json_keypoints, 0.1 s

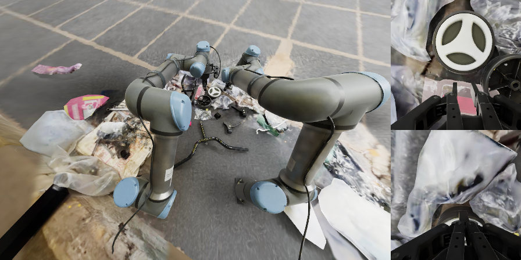R 722 -211 63, 2 29 -96, -100 5 0, 1. L 731 -52 66, -1 -10 -99, -100 4 0, 24. Camera 67 -8 747, 40 3 -92, 3 -100 -2
{"right": {"points": [719.7, -245.8, 178.0, 732.2, -211.1, 63.4, 711.7, -210.1, 63.3]}, "left": {"points": [731.2, -39.6, 185.6, 708.3, -51.2, 66.3, 752.7, -53.1, 66.2]}}

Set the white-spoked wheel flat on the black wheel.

{"right": {"points": [718.8, -245.7, 154.5, 730.8, -211.2, 39.7, 710.9, -210.2, 39.7]}, "left": {"points": [730.9, -42.9, 161.1, 707.9, -54.4, 41.9, 751.7, -56.2, 41.6]}}
